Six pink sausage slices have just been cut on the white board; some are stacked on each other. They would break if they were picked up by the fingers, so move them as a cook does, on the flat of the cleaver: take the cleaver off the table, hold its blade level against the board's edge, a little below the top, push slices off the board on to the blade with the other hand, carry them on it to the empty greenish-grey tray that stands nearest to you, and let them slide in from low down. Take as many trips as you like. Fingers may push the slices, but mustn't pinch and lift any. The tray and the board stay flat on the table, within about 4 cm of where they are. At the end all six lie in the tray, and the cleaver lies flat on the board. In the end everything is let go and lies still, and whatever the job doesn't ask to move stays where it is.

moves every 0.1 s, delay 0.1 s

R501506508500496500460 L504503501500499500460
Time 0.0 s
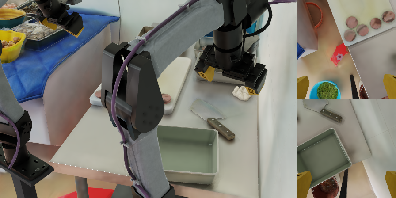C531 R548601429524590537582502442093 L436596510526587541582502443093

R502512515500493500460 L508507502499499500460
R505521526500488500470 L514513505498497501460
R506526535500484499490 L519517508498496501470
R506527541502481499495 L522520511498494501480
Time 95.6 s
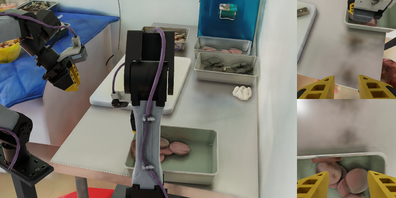C531 R493654459477597506519499598046 L448625474564577502502500400026

R499483468496495498500
R499484468496495499500
R500484469495496499500
R500484471495497499500
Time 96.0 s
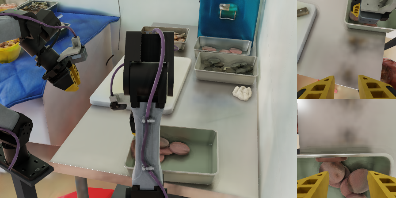C531 R492654457477597505515498599046 L448625474564577502502500400026

R500483473496498499500
R500483474496498499500
R501483474496499500500
R501483474496499500500
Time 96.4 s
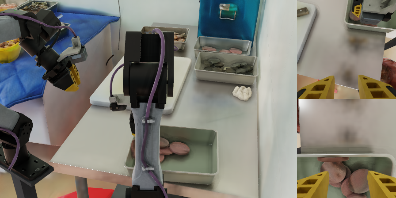C531 R492654456478597505514498599046 L448625474564577502502500400026

R501485476495499500500
R501490479495500500500
R501496483494500500500
R501499488495500500500
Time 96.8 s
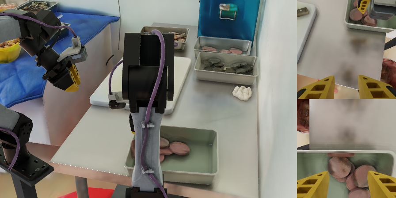C531 R492650453478597505513498599046 L448625474564577502502500400026

R501500492496500500500
R500500496
hold
hold
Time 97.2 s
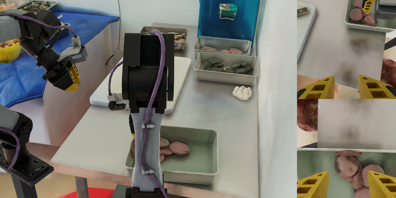C531 R492650450478598500512502599046 L448625474564577502502500400026

R500500502
R500500502
R500500502
R500500502
R500500502
R500500502
R500500502
R501500502
R500500502
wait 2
R499502503501501500460
R497505503501502500460
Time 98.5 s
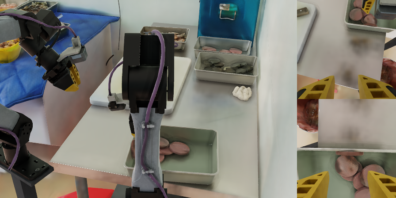C531 R492650450478598500512503599025 L448625474564577502502500400026

R497505503501501500476
R496508503
R495510502500502500500
R494511502
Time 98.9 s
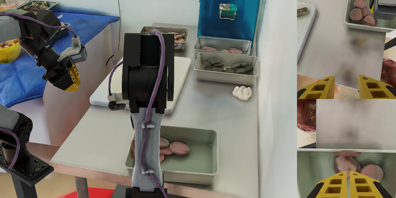C531 R492650450478598501513501599000 L448625474564577502502500400026

R494512502
R494513503500503500500
R495514502
R495515502
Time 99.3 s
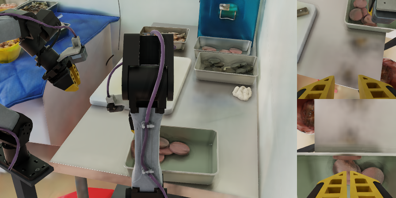C531 R491652451478598502514501599000 L448625474564577502502500400026

R497515502
R497514501
R497513501
R497512501
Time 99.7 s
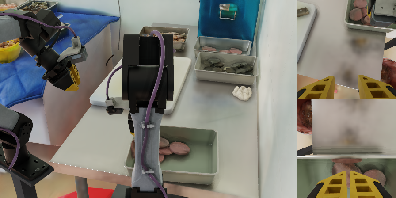C531 R490654451478598503515500599000 L448625474564577502502500400026

R497512501
R497512500
R498513500
R498513499
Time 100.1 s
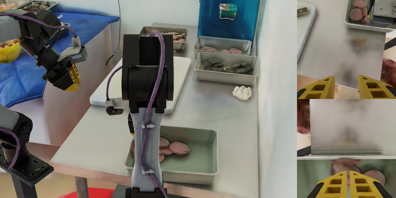C531 R490655451478598504515499599000 L448625474564577502502500400026

R497514499
R497514499
R498514500
R498513500
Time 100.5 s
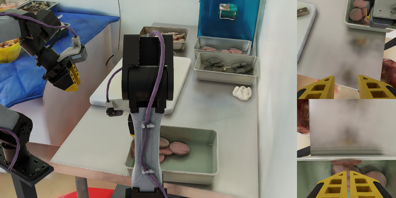C531 R490656451478598504515499599000 L448625474564577502502500400026

R498513499
R497513499
R498514499
R498514499
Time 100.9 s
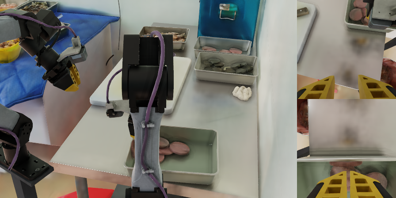C531 R490657451478598504515499599000 L448625474564577502502500400026

R498514499
R498513499
R498512500
R498511500
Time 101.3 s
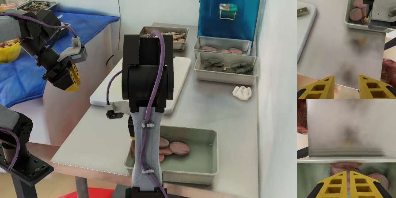C531 R490658451478598504515499599000 L448625474564577502502500400026

R498511499
R498510499
R498510499
R498508499
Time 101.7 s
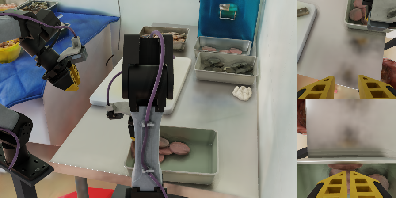C531 R490659451478598503515500599000 L448625474564577502502500400026

R500500500500500500500
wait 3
R500498500
R500497499
R498496499
R496496500
R495497500
R495498500
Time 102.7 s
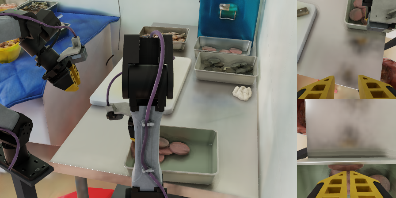C531 R490659451479598503516500599000 L448625474564577502502500400026

R495499500
R496499500
R497499500
R498500499
R500499499
R503499499
R506499498
R509498497
R511498497
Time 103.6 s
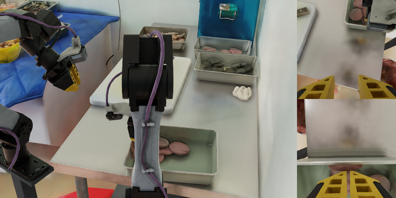C531 R490659451479598503516500599000 L448625474564577502502500400026

R514499496
R516498496
R516498495
R516498495
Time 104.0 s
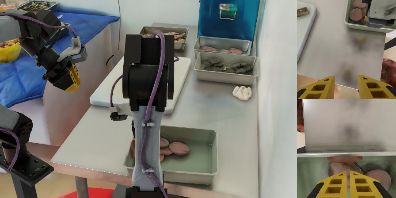C531 R494659451479598504517500599000 L448625474564577502502500400026

R516500494
R511499495
R510500495
R509501495
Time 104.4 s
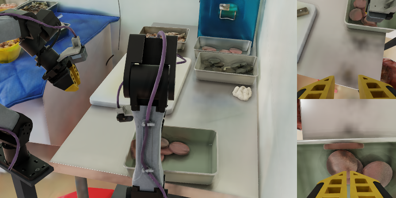C531 R498660450479598504517500599000 L448625474564577502502500400026

R510502495
R508501496
R507502498
R508503498
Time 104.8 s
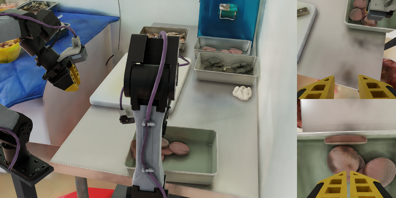C531 R500661449479598503516501599000 L448625474564577502502500400026

R509503498
R507502499
R505499500
R503498500
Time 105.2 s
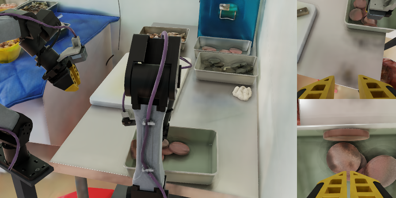C531 R501662449479598502516501599000 L448625474564577502502500400026

R503498499
R503498499
R503498499
R502498499
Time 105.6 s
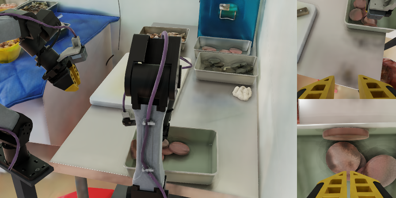C531 R502662449479598503515500599000 L448625474564577502502500400026

R500498499
R499498499
R498498499
R498498499
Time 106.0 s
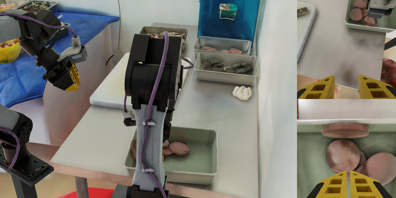C531 R502662449479598503515500599000 L448625474564577502502500400026

R498498499
R499498499
hold
hold
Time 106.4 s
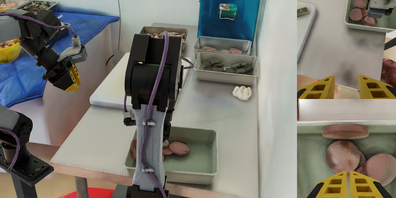C531 R502662449478598503515500599000 L448625474564577502502500400026

hold
R498496499
R497493499
R492486500
R488479501499500500500
R480477505
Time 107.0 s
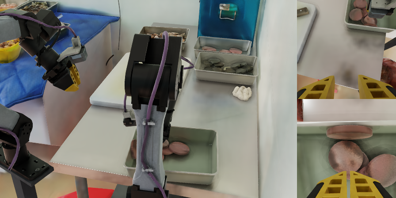C531 R501662447477597500515503599000 L448625474564577502502500400026

R473477509
R470483508
R472487508502503499500
R476489509502504499500
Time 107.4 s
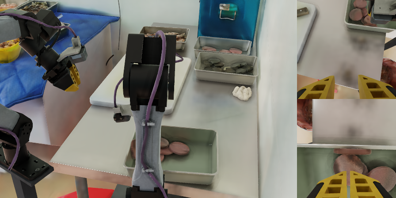C531 R493659448478597498512505599000 L448625474564577502502500400026

R478489511503504499500
R482491512504504499500
R485494512504503499500
R490497512504503499500
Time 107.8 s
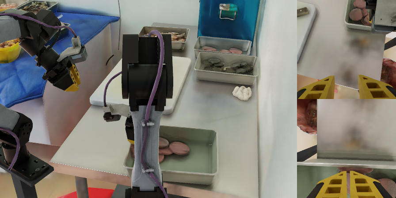C531 R488658448478597497513506599000 L448625474564577502502500400026

R493499513505502499500
R495501513505501499500
R496504513505501499500
R500503512505501499500
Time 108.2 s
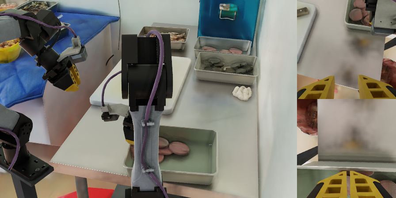C531 R487658448478597497515506599000 L448625474564577502502500400026

R503503511505501499500
R505503509505501499500
R506503509504500499500
R509503508504500499500
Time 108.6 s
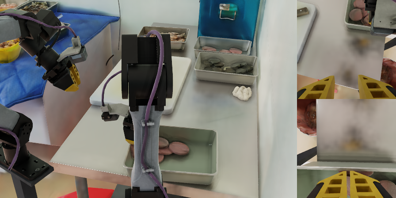C531 R487658448477597498515506599000 L448625474564577502502500400026

R511503507504500499500
R513503507504500498500
R513504506504499497500
R514504505504499497500
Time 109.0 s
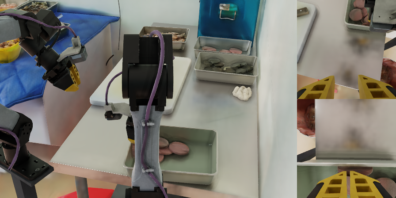C531 R489658449475597499516505599000 L448625474564577502502500400026

R515505504503499496500
R516505503503499496500
R516506502503499496500
R517507502503499496500
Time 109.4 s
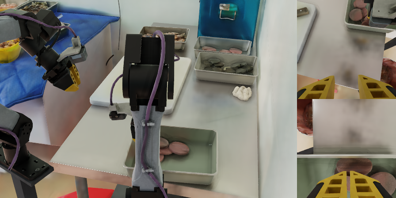C531 R492658449475597500516504599000 L448625474564577502502500400026

R517508501502499496500
R516509502502498496500
R514510502502498496500
R512510503502498496500
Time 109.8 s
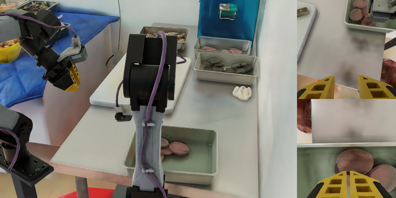C531 R496659448475597500516504599000 L448625474564577502502500400026

R512510504503498496500
R512510506503499496500
R511509506502499496500
R510508506502499496500
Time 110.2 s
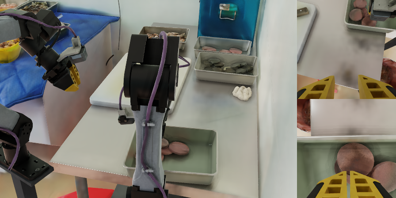C531 R498661447475597501516503599000 L448625474564577502502500400026

R509508505501499496500
R508508504501499497500
R507508504501499497500
R506508504501499497500
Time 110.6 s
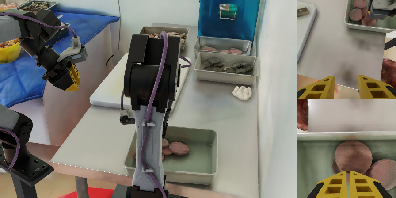C531 R499661447475597501516503599000 L448625474564577502502500400026

R505508504500499497500
R505507504500500497500
R505506503500500497500
R504504503
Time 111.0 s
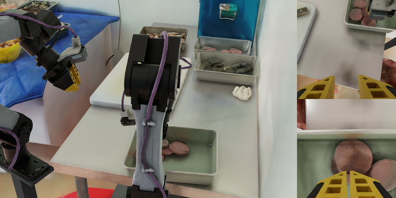C531 R500662448476597501515503599000 L448625474564577502502500400026

R502502502
hold
hold
hold
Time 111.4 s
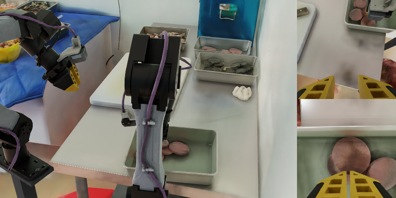C531 R501663449478597502515502599000 L448625474564577502502500400026

hold
R499494499500500500540
R499489499500500500540
R500474499500500500540
R500458499500500500531
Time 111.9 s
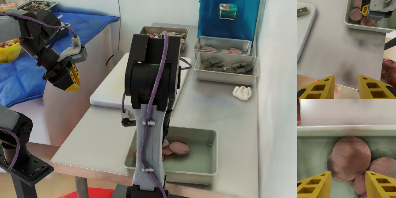C531 R501663449478598501515502599043 L448625474564577502502500400026

R509444500501503501523
R517437499502506501508
R530438493501511503500
R537441489501514504500
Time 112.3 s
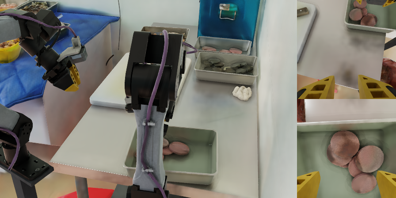C531 R507649452479598504521500598070 L448625474564577502502500400026

R538446488501515506500
R535449488501514507500
R526454490501511508500
R521460491500510508500
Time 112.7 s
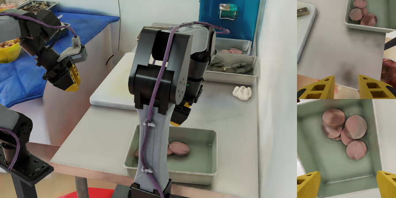C531 R522636451479597511538498593070 L448625474564577502502500400026

R513470492499508509500
R509475493499506509500
R503480494499504508500
R500482496500503507500
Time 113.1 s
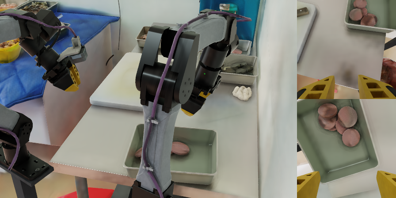C531 R530629450478597513547499588070 L448625474564577502502500400026

R495486497501501506500
R493488498501500505500
R492490498501500505500
R493490499502500504500
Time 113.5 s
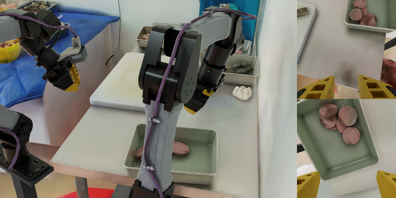C531 R531628449476596512549501587070 L448625474564577502502500400026

R493490500502500504500
R493490500502500504500
R495491500502500503500
R496494500
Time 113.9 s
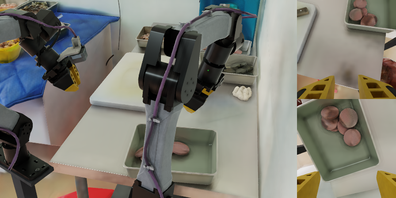C531 R530626449474596513549502587070 L448625474564577502502500400026

R498496499
R499498499
hold
hold
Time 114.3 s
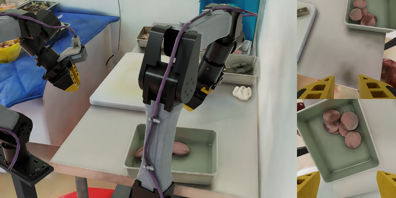C531 R529625449472595513549502587070 L448625474564577502502500400026

hold
hold
hold
hold
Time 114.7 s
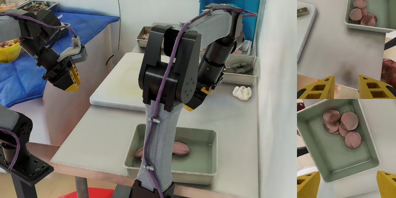C531 R529625449472595513549502587070 L448625474564577502502500400026

hold
hold
hold
hold
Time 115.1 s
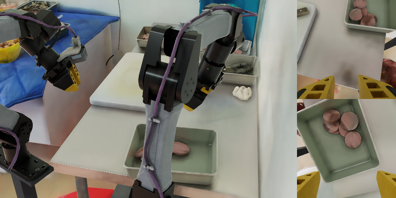C531 R529625449472595513549502587070 L448625474564577502502500400026

hold
hold
hold
hold
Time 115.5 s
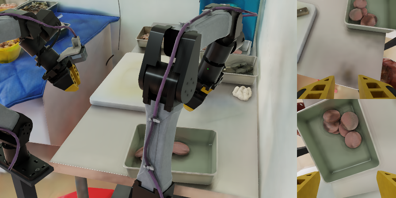C531 R529625449472595513549502587070 L448625474564577502502500400026

done
